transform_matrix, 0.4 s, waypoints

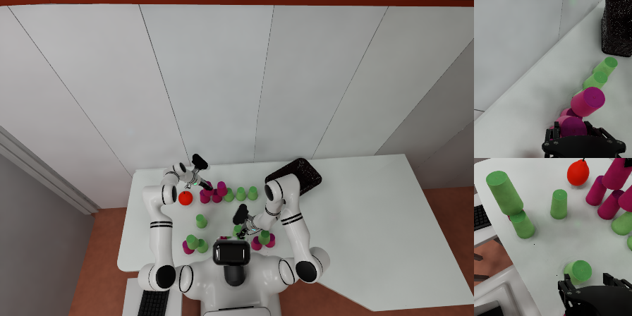R 271 -34 122, 19 34 -92, 87 -50 0, 61. L 498 129 173, 25 -30 -92, -77 -64 0, 45. Camera -153 -14 1431, 54 -2 -84, -6 -100 -2
right matrix: 0.458 0.868 0.191 0.271 0.798 -0.496 0.341 -0.034 0.391 -0.004 -0.921 0.122; gripper: 0.061
left matrix: 0.592 -0.767 0.247 0.498 -0.707 -0.641 -0.299 0.129 0.388 0.002 -0.922 0.173; gripper: 0.045

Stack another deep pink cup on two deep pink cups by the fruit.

right matrix: 0.460 0.866 0.195 0.275 0.798 -0.499 0.339 -0.031 0.391 0.000 -0.920 0.111; gripper: 0.062
left matrix: 0.592 -0.767 0.248 0.499 -0.706 -0.642 -0.301 0.128 0.390 0.003 -0.921 0.171; gripper: 0.036
